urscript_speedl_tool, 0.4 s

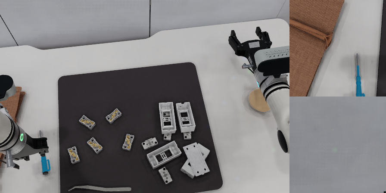R 267 681 534, -12 23 97, 99 -4 13, 62. L -251 709 218, -3 99 10, 96 0 27, 31. Camera 789, 0 89 46, 100 0 0

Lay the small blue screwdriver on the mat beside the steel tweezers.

speedl(in_tool([0.000, 0.000, 0.000, 0.00, 0.00, 0.00]), a=5) # right
rq_move(0) # right
speedl(in_tool([0.016, 0.001, 0.027, 0.01, 0.00, -0.01]), a=5) # left
rq_move(131) # left
